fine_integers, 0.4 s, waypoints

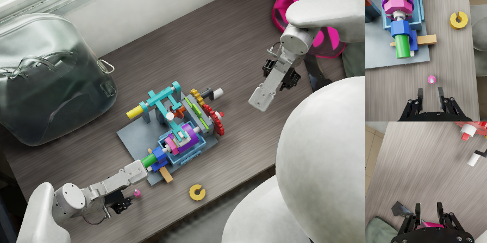R 321 -236 184, -1 1 -100, 88 47 0, 28. L 292 219 81, 2 -48 -88, -100 2 -3, 26. Camera 52 198 1220, 27 -16 -95, -51 -86 0
32051,-23567,18417,-16106,-26843,-132,2830,29233,21930,8148,19274,-19740,5189,2592

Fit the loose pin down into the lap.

31541,-24695,18542,-15996,-27024,4,2814,28767,21731,7394,19036,-19611,4995,2644
